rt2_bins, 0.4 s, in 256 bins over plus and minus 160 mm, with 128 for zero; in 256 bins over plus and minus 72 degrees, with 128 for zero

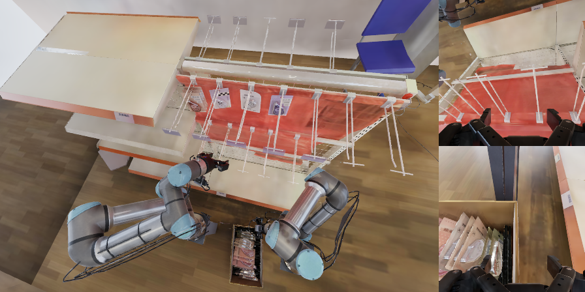R 95 -62 159, -6 55 -83, 99 14 2, 88. L 351 183 905, 57 -26 -78, 25 96 -14, 87. Camera 71 1 1763, 36 21 -91, 25 -96 -12

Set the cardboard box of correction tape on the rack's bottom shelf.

0 128 128 128 128 128 128 0 59 64 88 137 154 119 0
